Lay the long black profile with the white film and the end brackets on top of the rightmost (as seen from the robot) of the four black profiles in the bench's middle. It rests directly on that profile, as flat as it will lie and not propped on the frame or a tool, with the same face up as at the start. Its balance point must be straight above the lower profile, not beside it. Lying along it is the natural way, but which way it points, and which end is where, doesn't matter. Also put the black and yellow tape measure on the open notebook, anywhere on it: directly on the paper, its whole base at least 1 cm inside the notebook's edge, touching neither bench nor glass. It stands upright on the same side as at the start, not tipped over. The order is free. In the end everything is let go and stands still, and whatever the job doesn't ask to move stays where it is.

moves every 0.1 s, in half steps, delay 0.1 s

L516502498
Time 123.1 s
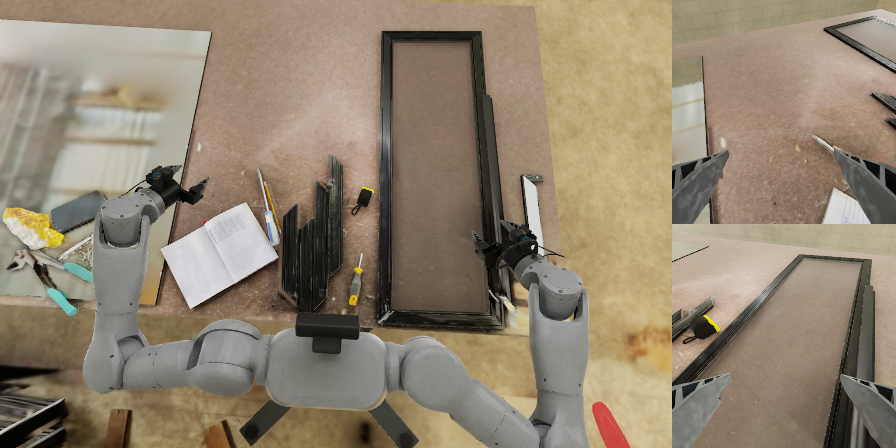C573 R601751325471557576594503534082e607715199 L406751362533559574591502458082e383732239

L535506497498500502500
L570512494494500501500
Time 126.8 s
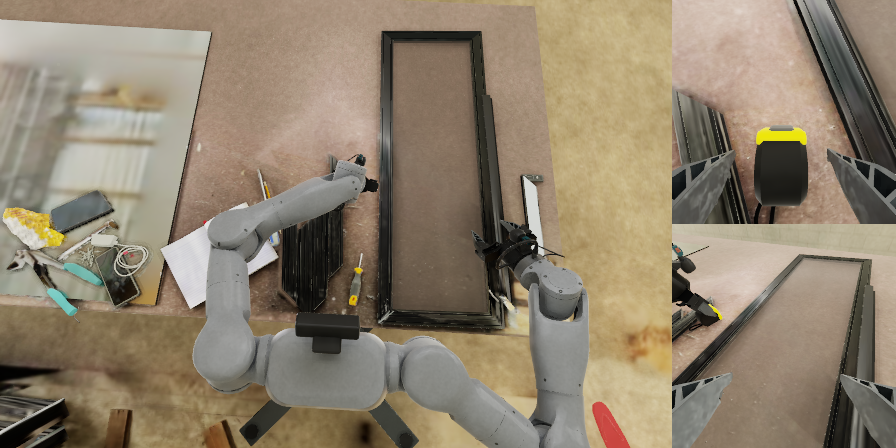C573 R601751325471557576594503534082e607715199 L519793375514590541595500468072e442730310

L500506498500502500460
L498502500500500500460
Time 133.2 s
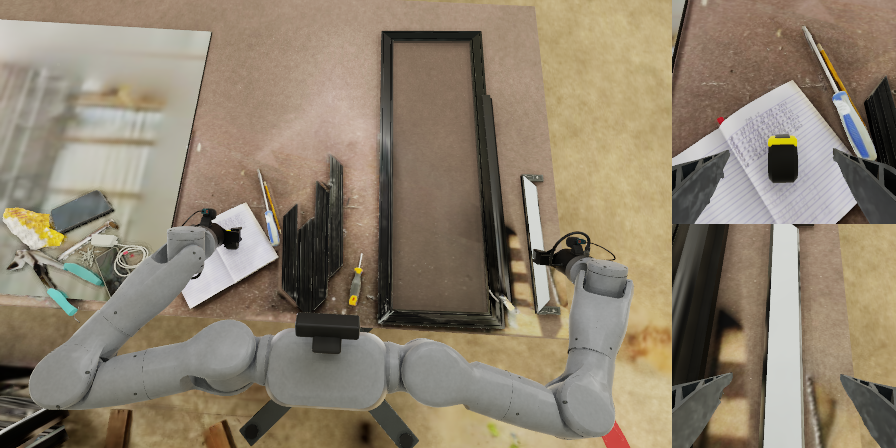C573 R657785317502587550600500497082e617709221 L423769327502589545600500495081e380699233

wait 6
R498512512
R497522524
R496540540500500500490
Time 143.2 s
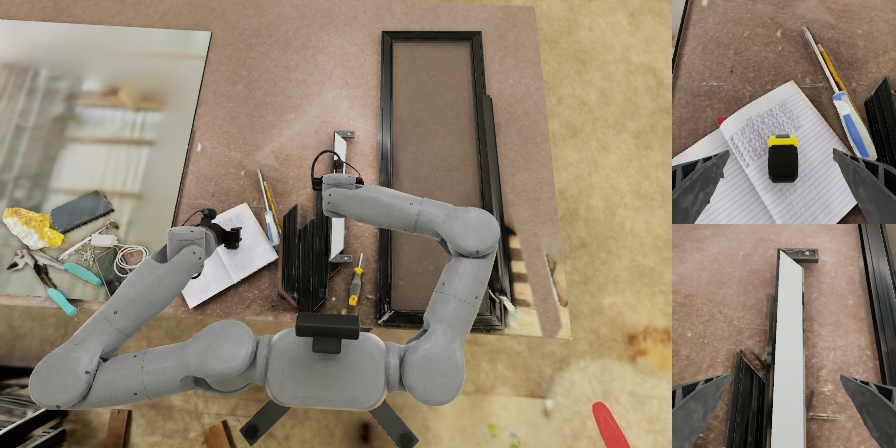C573 R504776367501587550600500499082e574703305 L423769327502589545600500495081e380699233

hold
hold
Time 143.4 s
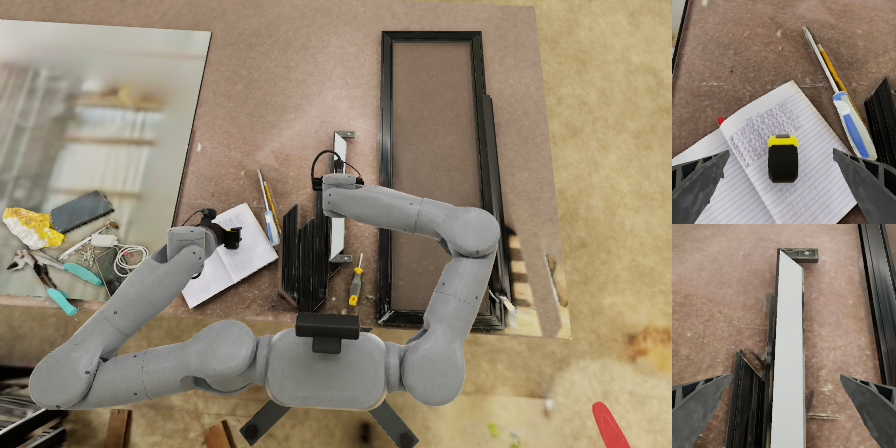C573 R504776367501587550600500499082e574703305 L423769327502589545600500495081e380699233

hold
hold
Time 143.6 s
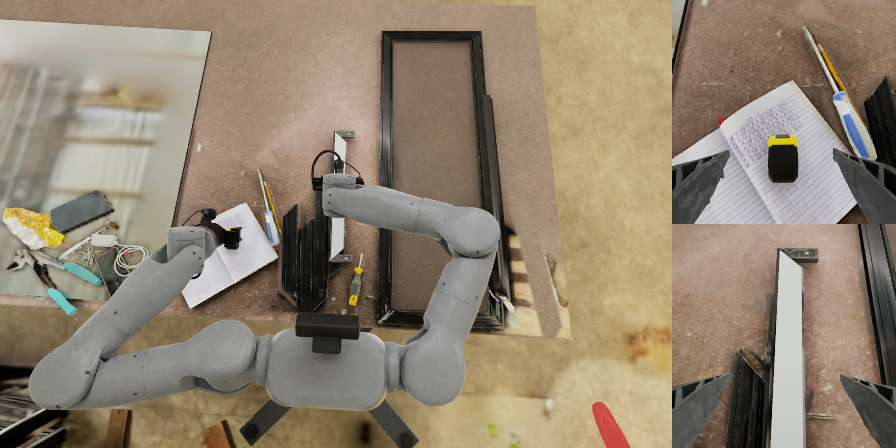C573 R504776367501587550600500499082e574703305 L423769327502589545600500495081e380699233

hold
hold
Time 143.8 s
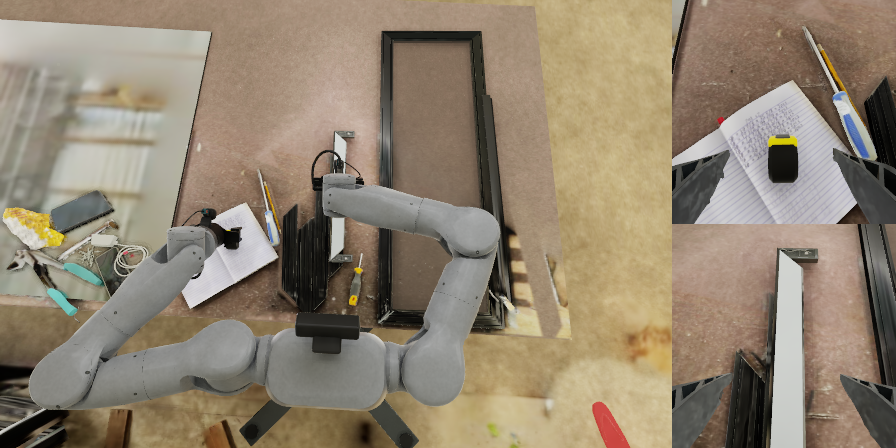C573 R504776367501587550600500499082e574703305 L423769327502589545600500495081e380699233

hold
hold
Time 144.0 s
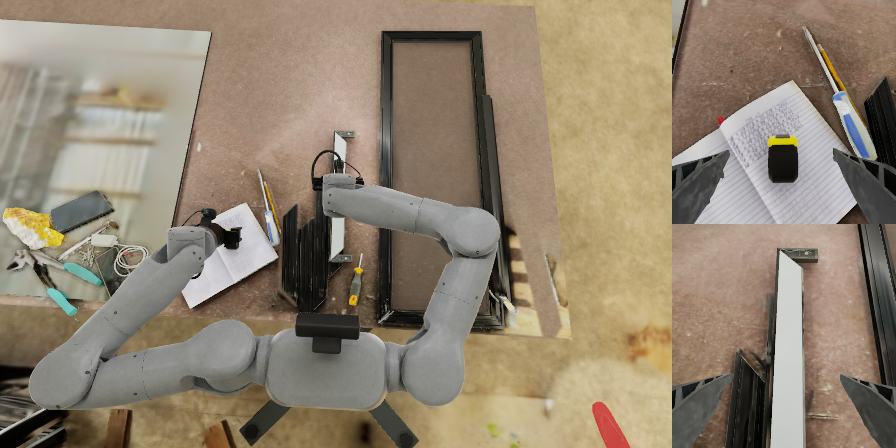C573 R504776367501587550600500499082e574703305 L423769327502589545600500495081e380699233

done
